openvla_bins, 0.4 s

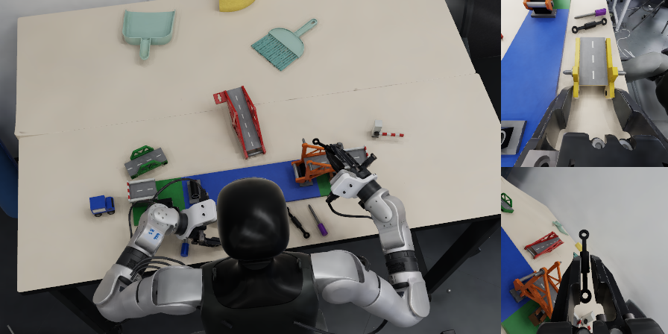R 170 -33 1314, -61 -72 33, 55 -69 -47, 11. L -60 144 1417, 80 19 57, 14 87 -48, 52. Camera 1332, 0 -49 -87

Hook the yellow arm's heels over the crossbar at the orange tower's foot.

108 146 137 179 178 79 0 128 128 128 128 128 128 116
